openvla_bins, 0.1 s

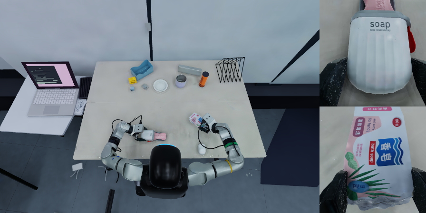R 268 112 1063, -44 -8 89, 72 -63 30, 60. L -92 180 1082, 77 36 53, -7 87 -48, 67. Camera 1071, 0 -46 -89

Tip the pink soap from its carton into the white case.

134 128 135 130 129 138 60 128 128 128 128 128 128 81
